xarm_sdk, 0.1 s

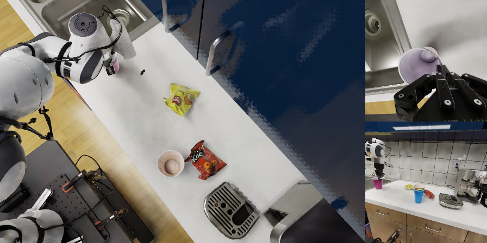R 547 320 116, 6 19 -98, -29 -94 -20, 6. Camera 446 -221 1029, 17 20 -96, 75 -66 0
arm.set_servo_cartesian([547.0, 320.1, 116.0, -168.3, 0.2, -17.1])
arm.set_gripper_position(54)

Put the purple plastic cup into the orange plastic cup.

arm.set_servo_cartesian([544.9, 318.4, 143.3, -168.4, 0.3, -17.6])
arm.set_gripper_position(4)
